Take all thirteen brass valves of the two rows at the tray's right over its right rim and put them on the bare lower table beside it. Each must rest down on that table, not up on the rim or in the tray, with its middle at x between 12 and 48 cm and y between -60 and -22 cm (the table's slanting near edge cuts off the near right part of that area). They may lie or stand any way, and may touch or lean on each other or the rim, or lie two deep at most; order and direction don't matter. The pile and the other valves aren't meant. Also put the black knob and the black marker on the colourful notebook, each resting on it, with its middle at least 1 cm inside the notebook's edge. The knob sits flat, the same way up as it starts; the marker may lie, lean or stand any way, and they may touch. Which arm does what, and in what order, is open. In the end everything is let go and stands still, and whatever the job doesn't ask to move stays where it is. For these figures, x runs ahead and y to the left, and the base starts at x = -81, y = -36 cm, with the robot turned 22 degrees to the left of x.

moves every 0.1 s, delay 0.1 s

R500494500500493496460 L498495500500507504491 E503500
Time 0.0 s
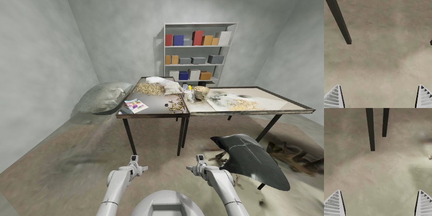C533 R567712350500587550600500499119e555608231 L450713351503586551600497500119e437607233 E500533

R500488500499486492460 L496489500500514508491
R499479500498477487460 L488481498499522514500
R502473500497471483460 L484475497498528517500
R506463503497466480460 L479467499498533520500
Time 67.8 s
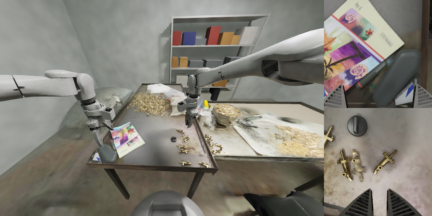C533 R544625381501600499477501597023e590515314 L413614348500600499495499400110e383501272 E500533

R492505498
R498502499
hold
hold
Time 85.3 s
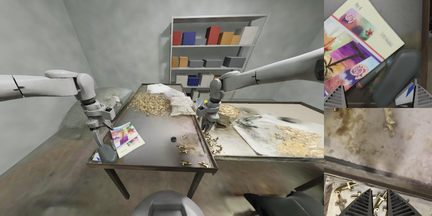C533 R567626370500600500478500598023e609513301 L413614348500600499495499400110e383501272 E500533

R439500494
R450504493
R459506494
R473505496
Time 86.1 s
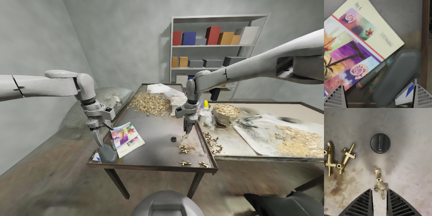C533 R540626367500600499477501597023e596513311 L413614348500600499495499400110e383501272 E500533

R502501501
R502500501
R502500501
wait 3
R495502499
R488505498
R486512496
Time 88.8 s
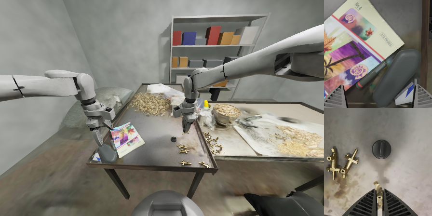C533 R537622367501600500477500597009e594511312 L413614348500600499495499400110e383501272 E500533

R499498499
R499498499
R499498499
R499498499
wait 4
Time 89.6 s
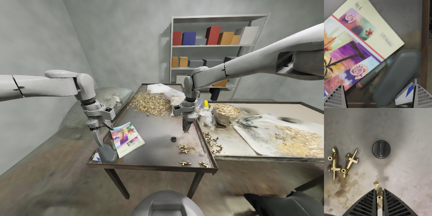C533 R537622366501600500477500597009e596510310 L413614348500600499495499400110e383501272 E500533

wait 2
R512499500
R525498500
R546499501
R557499500
R565501500
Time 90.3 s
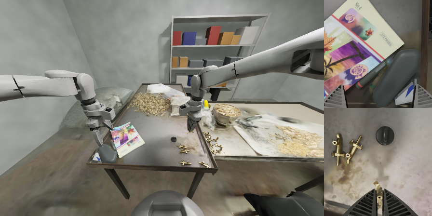C533 R551620366501600500477500597009e604510305 L413614348500600499495499400110e383501272 E500533

R570503500
R572507499
R571510500
R570518499
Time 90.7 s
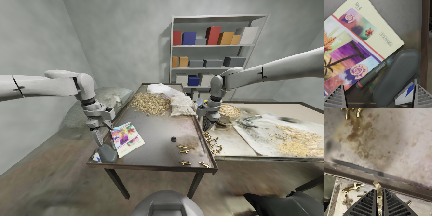C533 R578623366501600500476500597009e616512294 L413614348500600499495499400110e383501272 E500533

R568524499
R562537497
R556549495
R539551493
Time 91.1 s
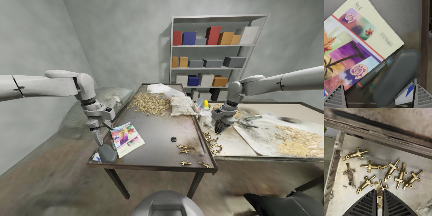C533 R602634368500600501477499597009e621519288 L413614348500600499495499400110e383501272 E500533

R525548491
R514537492
R509528493
R506518496499499499514
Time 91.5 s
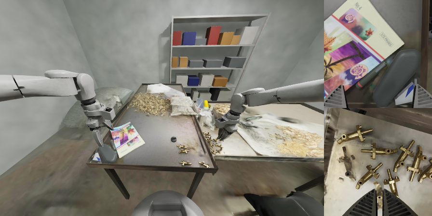C533 R608648366500600500477500597009e621526289 L413614348500600499495499400110e383501272 E500533

R504511497499499499512
R503506499499500499510
R502503500
R501502500
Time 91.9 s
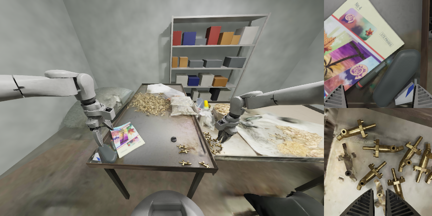C533 R609650366501600499477501597019e621527290 L413614348500600499495499400110e383501272 E500533

hold
hold
R499490499
R497479497
R489468490501501499505
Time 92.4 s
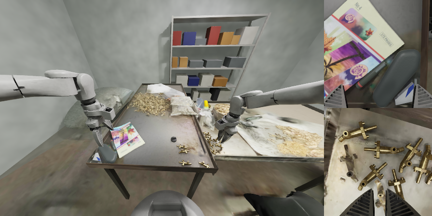C533 R607646365500600499477501597019e622525288 L413614348500600499495499400110e383501272 E500533

R484464481501502499505
R474465472501503499500
R466469467501504499500
R461476463500504500500
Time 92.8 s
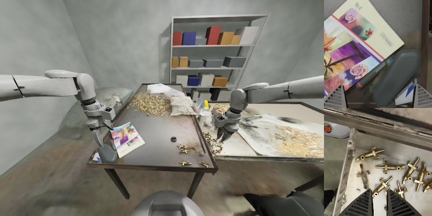C533 R595633355501600500480501598023e625518281 L413614348500600499495499400110e383501272 E500533

R460482461500504500500
R459488458500505500500
R458491458500505499500
R458495457500504499500
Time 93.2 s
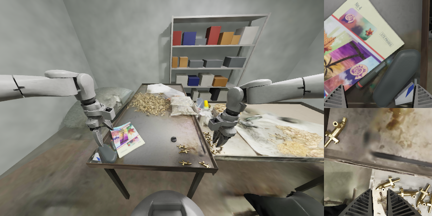C533 R578628338501600499487502599023e627515277 L413614348500600499495499400110e383501272 E500533

R457495461501503499500
R465500464500504499500
R473504468499504499500
R483505477499503499500
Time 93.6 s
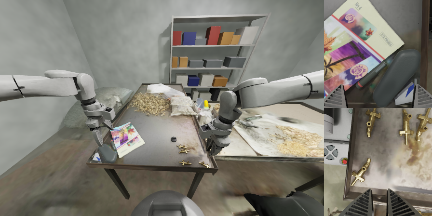C533 R561625325500600500493500600023e625515281 L413614348500600499495499400110e383501272 E500533

R490506483
R496504491
R500503496
hold
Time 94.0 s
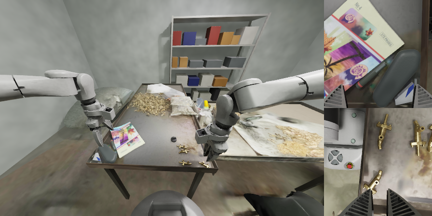C533 R558626321501600499494501600023e623516285 L413614348500600499495499400110e383501272 E500533

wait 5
R500499501500492500500
R499499501500484500500
R498499500499473500500
R497498502500465500500
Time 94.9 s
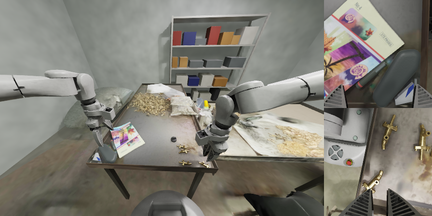C533 R558627321501600499472501596023e623513283 L413614348500600499495499400110e383501272 E500533

R497496504500462500500
R497496504500462500500
R498498504500462499500
R499500502499462499500
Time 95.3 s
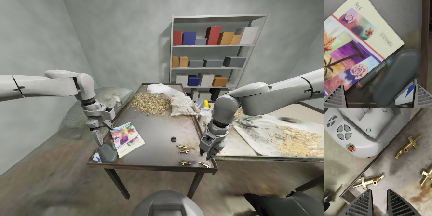C533 R555625323501600501425500567023e623507282 L413614348500600499495499400110e383501272 E500533

R501502501499462499500
R502503500499462499500
R501504499499463499500
R501504499498463499500
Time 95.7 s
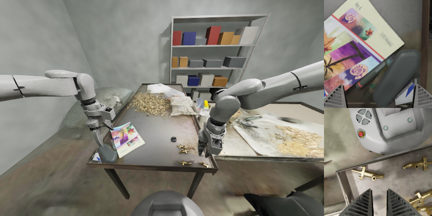C533 R554626324501600502402500518023e621505285 L413614348500600499495499400110e383501272 E500533

R501502500499470499500
R502502499499479499500e497505507
R501501499500489500500e500506503
R502502498499497500500
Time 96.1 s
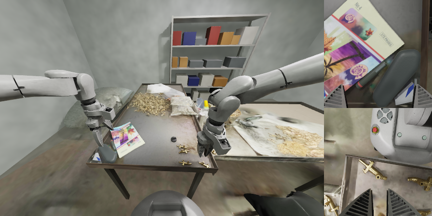C533 R553626324500600502401501486023e618504288 L413614348500600499495499400110e383501272 E500533

R503502499
R503502499
R503501499
R503501499
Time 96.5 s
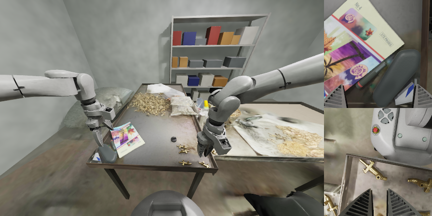C533 R553626324501600501401501486023e619505288 L413614348500600499495499400110e383501272 E500533

R502501499
R502501499
R502501499
R502501499
R502501499
R502501499
R502501499
R502501499
R503503492
R504505486
R504510487
R504516490
R502517494
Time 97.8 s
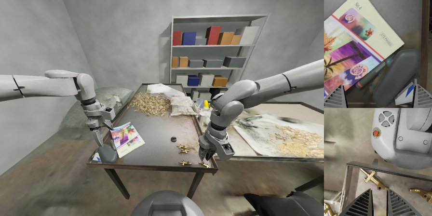C533 R555630319501600501401501485023e620507286 L413614348500600499495499400110e383501272 E500533

R500516496
R500512498
R500508498
R501504499501500500478
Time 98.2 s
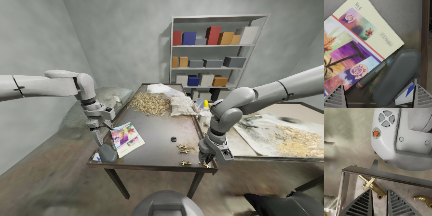C533 R555635318501600501401501486023e621509287 L413614348500600499495499400110e383501272 E500533

R501502500501500500478
R500501500500500500492
R500501500500500500492
R500500500500500500492
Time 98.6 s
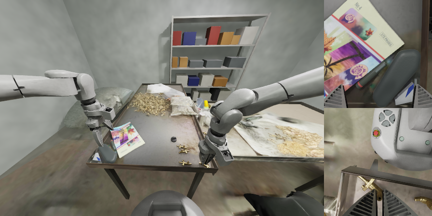C533 R555635318500600501401501485009e621509286 L413614348500600499495499400110e383501272 E500533

R500494503
R501487506
R501476508
R501467509
R501469510
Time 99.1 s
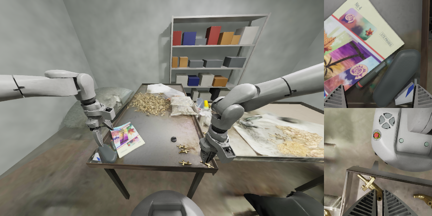C533 R556628318501600499401501486009e621506285 L413614348500600499495499400110e383501272 E500533

R501474511
R500484508
R499492506e502502498
R498496505e501504500
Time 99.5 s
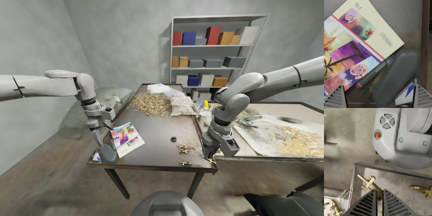C533 R557622320501600501401501486009e621504283 L413614348500600499495499400110e383501272 E500533

R498498502
R498498502
R498498502
R498498502
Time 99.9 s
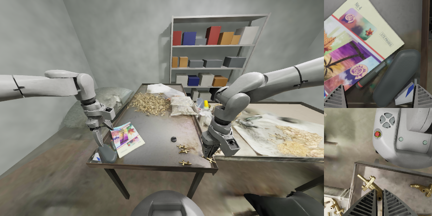C533 R557622320501600500401501486009e622505283 L413614348500600499495499400110e383501272 E500533

R498497502
R498497503
R498498503
R498498503
R498498503
R498497503
R504497514501506500492
R511498523501513500492
R522499536501521499492
R530500541500527499492
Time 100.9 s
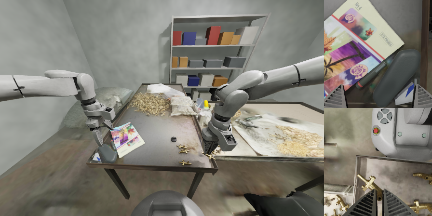C533 R560621329500600501400500502009e622505283 L413614348500600499495499400110e383501272 E500533

R543504543500529499492
R550507542500529500492
R556510536500530500492
R560513530500530499492
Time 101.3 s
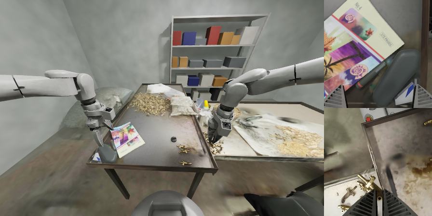C533 R578622347501600501409500542009e623509282 L413614348500600499495499400110e383501272 E500533

R561520521499530500492
R562525515499530500492
R558536508499524500492
R553543503500517500492
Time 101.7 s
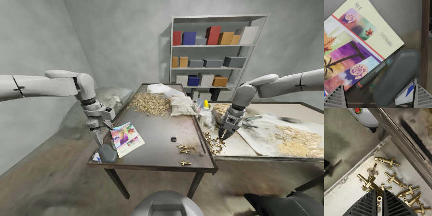C533 R602631356501600501432500573009e626516280 L413614348500600499495499400110e383501272 E500533

R538545496499509499492e503528499
R524542494498503499492e500525503
R509532496
R506524496
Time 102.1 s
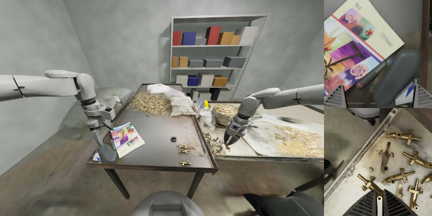C533 R613647354501600500439501579009e626523280 L413614348500600499495499400110e383501272 E500533

R500512501500499500514
R500506502501499500512
R499501503501499500510
hold
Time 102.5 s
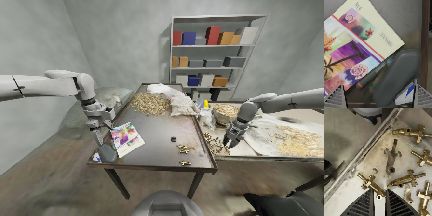C533 R614651354501600500438501578019e626525281 L413614348500600499495499400110e383501272 E500533

hold
R499499502
R499499502
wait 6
R497488500
R495476499
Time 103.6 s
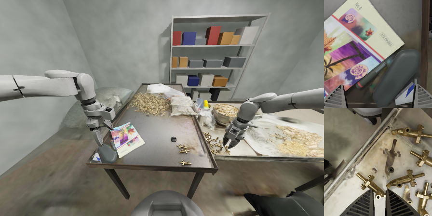C533 R613649354502600500437501578019e626524281 L413614348500600499495499400110e383501272 E500533

R482463500500503500506
R470458498500506500506
R454463495501508500500
R444469493500510500500
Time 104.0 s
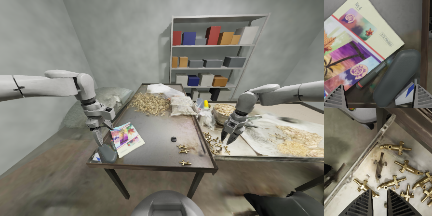C533 R601634354502600501442500582024e626519280 L413614348500600499495499400110e383501272 E500533

R438478491500511500500
R435482495501510500500
R434488493500510500500
R435493492499510499500
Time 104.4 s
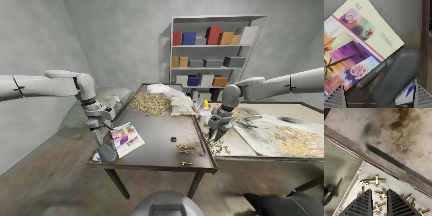C533 R574626352500600501456499590024e621513286 L413614348500600499495499400110e383501272 E500533

R435499490499509499500
R435503489499509499500
R447506488499510498500
R459508489498509498500
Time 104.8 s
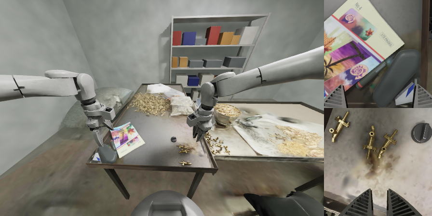C533 R547625350500600501469499595024e610511299 L413614348500600499495499400110e383501272 E500533

R473507492498507499500
R482506495499506499500
R492504496500503499500
R499502497
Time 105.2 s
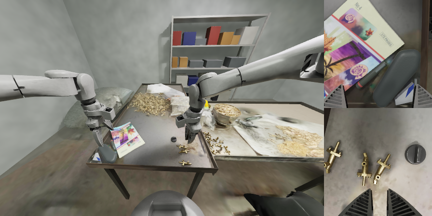C533 R538626349501600500477500597024e603512306 L413614348500600499495499400110e383501272 E500533

R501501498
R501501498e501505500
R502501498
R503501497
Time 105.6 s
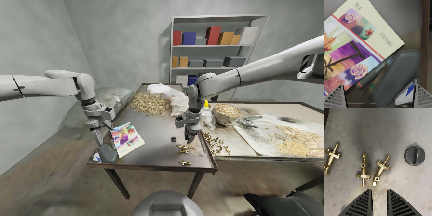C533 R538626348501600501476500597024e602513307 L413614348500600499495499400110e383501272 E500533

R502500498
R502500498
R502500498
R502500498
R502500499
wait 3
R495503498
R488505496
R486512495
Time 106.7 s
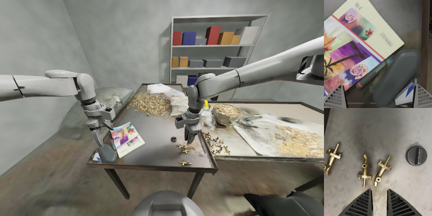C533 R536627348501600500477500597024e602515308 L413614348500600499495499400110e383501272 E500533

R490519496
R494519496
R497517497
R498511498
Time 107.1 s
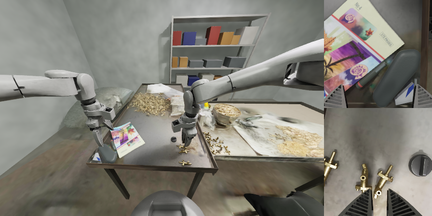C533 R534634347501600500477500597024e599518310 L413614348500600499495499400110e383501272 E500533

R499507499
R500504500499501500477
R500502500499501500477
R499501498499500500492
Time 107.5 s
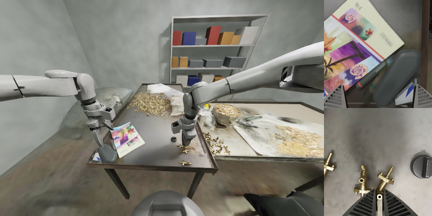C533 R534635347502600500477501597009e599519310 L413614348500600499495499400110e383501272 E500533

R499501498500500500492
R499501498500500500492
R499494498
R499487498
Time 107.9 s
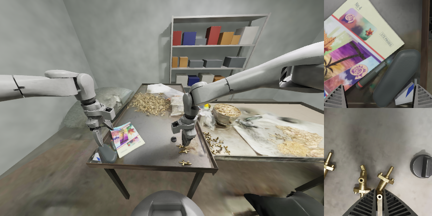C533 R534635347502600500477501597009e599518310 L413614348500600499495499400110e383501272 E500533

R500475499
R501468501
R502471502
R503476502e506491494
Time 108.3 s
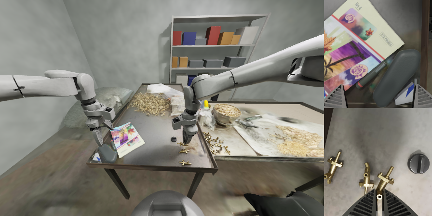C533 R535625347502600500477501597009e600514309 L413614348500600499495499400110e383501272 E500533

R502486501e505497496
R501495501
hold
hold
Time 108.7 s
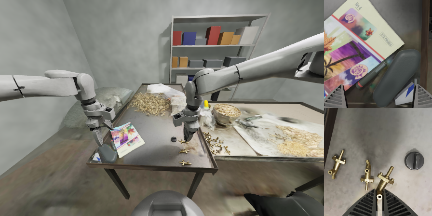C533 R535622347502600500477501597009e602512307 L413614348500600499495499400110e383501272 E500533

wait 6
R511499501500501500492
R523498503500502500492
R541500503499504500492
R550500503499505500492
R558500505500506500492
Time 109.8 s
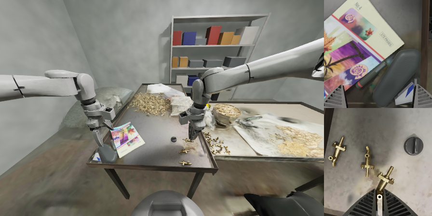C533 R548620349501600500482501598009e610512300 L413614348500600499495499400110e383501272 E500533

R562500505500506500492
R563501505499506501492
R563502506500506501492
R564506506500506500492
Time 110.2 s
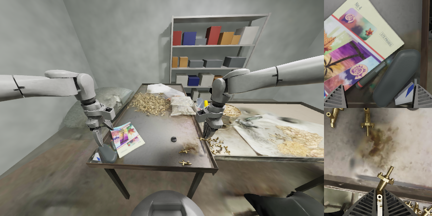C533 R573621351501600500489501599009e621514287 L413614348500600499495499400110e383501272 E500533

R563508505500506500492
R563512504500506500492
R562515503499506501492
R561521502499506501492
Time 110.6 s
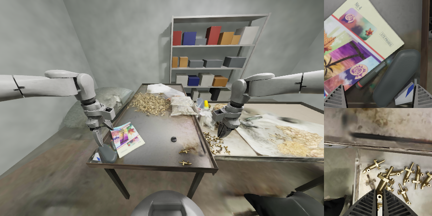C533 R598624354501600500497500600009e627519277 L413614348500600499495499400110e383501272 E500533

R561527500499505500492
R555539497498504500492e501507498
R551547497498503499492e498507505
R535542498
